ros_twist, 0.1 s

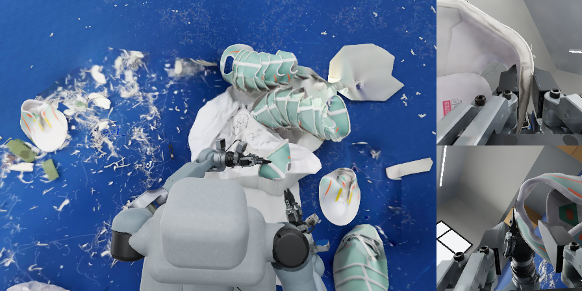R 192 -286 449, 90 35 26, 41 -49 -77, 36. L 307 -216 466, -16 -84 52, -50 52 69, 12. Camera -10 -21 1517, 33 1 -94, 5 -100 1

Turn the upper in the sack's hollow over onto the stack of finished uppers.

right_twist: {linear: {x: 0.000, y: 0.000, z: 0.000}, angular: {x: 0.00, y: 0.00, z: 0.00}}
right_gripper: {position: 0.036}
left_twist: {linear: {x: 0.000, y: 0.000, z: 0.000}, angular: {x: 0.00, y: 0.00, z: 0.00}}
left_gripper: {position: 0.000}
